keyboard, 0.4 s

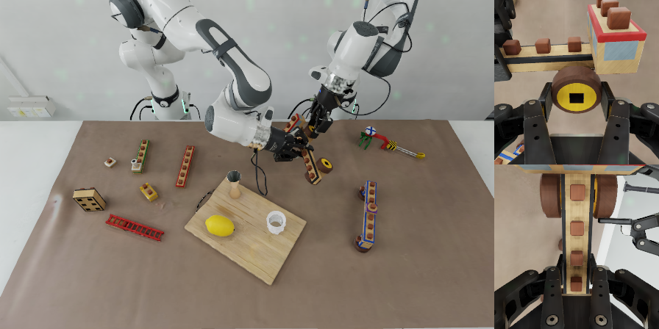R 197 724 581, 86 50 6, 48 -86 19, 32. L 225 715 666, -24 96 -16, -5 16 99, 52. Camera 897, 0 81 59, 100 -1 0

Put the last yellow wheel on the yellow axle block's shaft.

R> a9 f13 s2 j1 x32 L> d1 r5 s3 x40
